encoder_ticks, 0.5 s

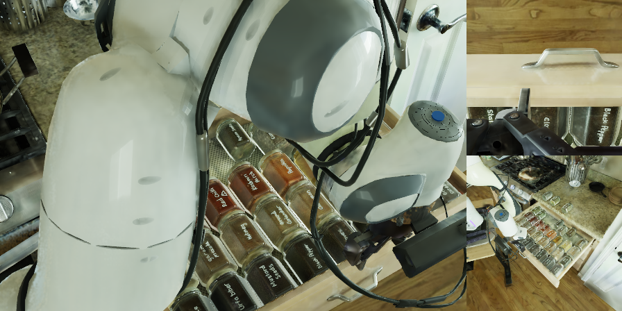R joints -37 20 -9 -141 23 161 -96, 323 -359 7, 7 1 -100, -48 88 -2, 78. Camera -213 -115 852, 67 -1 -74, -1 -100 0
1628,2270,1941,443,2309,3880,952,78

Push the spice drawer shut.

1554,2295,1973,442,2359,3889,849,78
